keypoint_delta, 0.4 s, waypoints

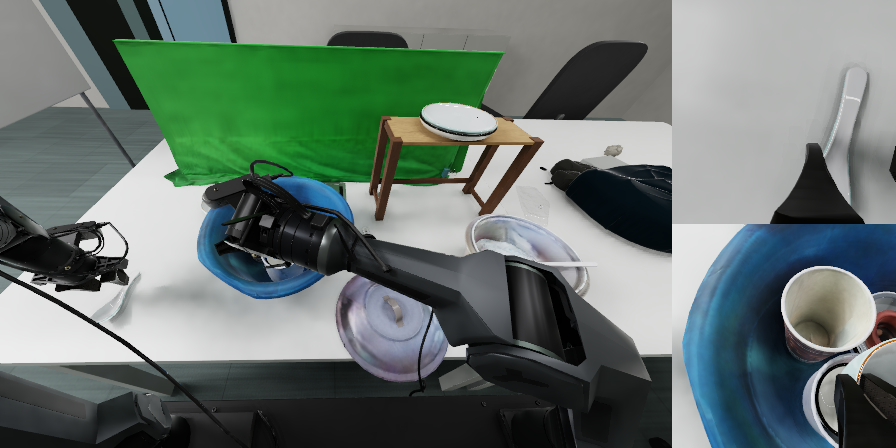R -144 352 298, -30 77 56, 85 -4 52, 8. L -494 472 253, -5 98 17, 96 0 28, 48. Camera 527, 2 73 68, 100 -3 0

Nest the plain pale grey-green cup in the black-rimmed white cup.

R498512499511502504497501496 L499518501505500498495500498
